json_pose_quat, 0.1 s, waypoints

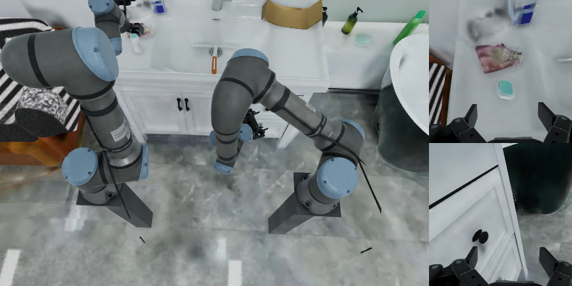R 420 -244 -226, 53 -73 -42, -85 -46 -27, 88. L 621 367 120, 43 -1 -90, -3 -100 -1, 87. Camera -299 -27 1120, 40 1 -92, 4 -100 1
{"right": {"position": [0.420, -0.244, -0.226], "rotation": [0.170, 0.687, -0.490, 0.509], "gripper": 0.088}, "left": {"position": [0.621, 0.367, 0.120], "rotation": [0.001, 0.975, -0.017, 0.220], "gripper": 0.087}}

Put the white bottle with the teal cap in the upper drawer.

{"right": {"position": [0.424, -0.245, -0.236], "rotation": [0.170, 0.686, -0.491, 0.510]}}
